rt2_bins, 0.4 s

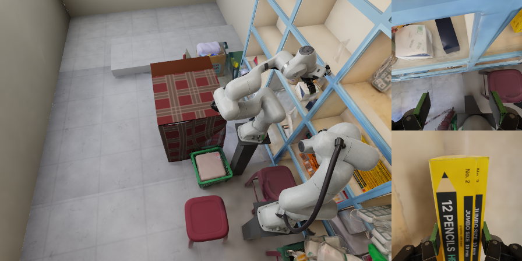R 470 59 74, 98 6 -21, 21 1 98, 60. L 246 369 291, 48 4 -88, 0 -100 -4, 88. Camera -555 -489 1264, 5 53 -85, 100 -9 0

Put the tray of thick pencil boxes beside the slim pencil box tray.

0 131 128 127 128 135 128 0 128 128 128 128 128 128 0
